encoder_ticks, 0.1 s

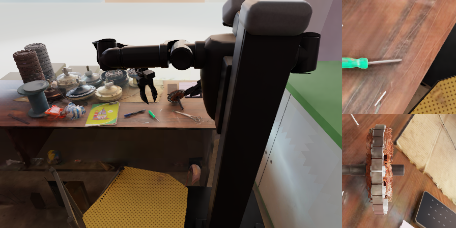R joints -72 -23 100 -101 -109 13 -30, 399 177 95, 29 66 -69, 62 -68 -39, 50. L joints 0 87 -16 -96 -12 -49 -64, 300 399 104, -10 -23 -97, -55 83 -14, 38. Camera -826 238 800, 82 3 -57, 4 -100 0
1232,1790,3183,895,807,2200,1712,50,2048,3037,1869,952,1910,1489,1314,38

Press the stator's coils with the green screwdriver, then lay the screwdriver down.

1230,1791,3178,897,812,2199,1713,50,2048,3036,1869,952,1910,1489,1314,38
